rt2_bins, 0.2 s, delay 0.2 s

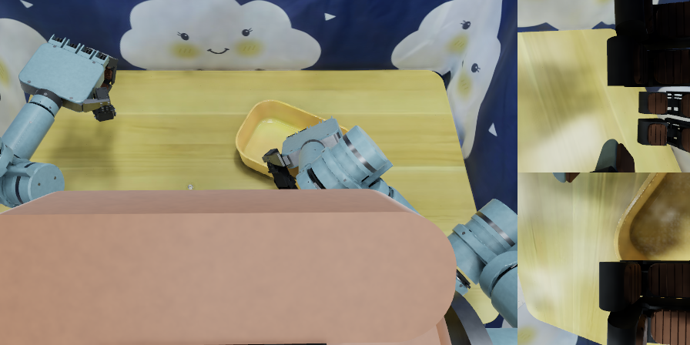R 369 -135 70, -59 -33 -74, -78 45 43, 142, tips -77 -43 124, -124 -202 93, -99 -215 89, -14 -81 61, 5 -92 52. L 508 274 167, 2 15 -99, 100 9 4, 21, tips -72 82 101, -70 109 105, -48 122 106, -12 82 60, 8 91 52. Camera 8 -14 846, 44 -2 -90, -1 -100 1

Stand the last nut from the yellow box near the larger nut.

0 129 127 127 128 128 130 0 128 128 128 128 128 128 128 128 128 128 128 128 128 128 128 128 128 128 128 128 128 218 128 128 128 128 128 128 128 128 128 128 128 128 128 128 128
